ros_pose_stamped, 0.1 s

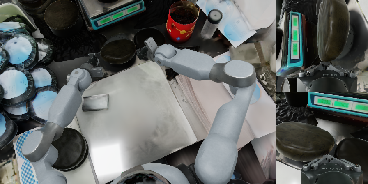R 677 -269 87, 63 21 -74, 32 -95 1, 0. L 748 -77 88, 65 -48 -58, -60 14 -79, 0. Camera 78 -15 1277, 30 -13 -95, -40 -92 0
right_pose: {position: {x: 0.6772, y: -0.2689, z: 0.0870}, orientation: {x: -0.921, y: -0.153, z: -0.353, w: 0.055}}
right_gripper: {position: 0.0000}
left_pose: {position: {x: 0.7481, y: -0.0765, z: 0.0881}, orientation: {x: -0.498, y: 0.738, z: -0.429, w: 0.154}}
left_gripper: {position: 0.0000}

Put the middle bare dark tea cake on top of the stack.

right_pose: {position: {x: 0.6645, y: -0.2496, z: 0.0969}, orientation: {x: -0.920, y: -0.155, z: -0.355, w: 0.058}}
left_pose: {position: {x: 0.7325, y: -0.0605, z: 0.0939}, orientation: {x: -0.497, y: 0.739, z: -0.429, w: 0.152}}
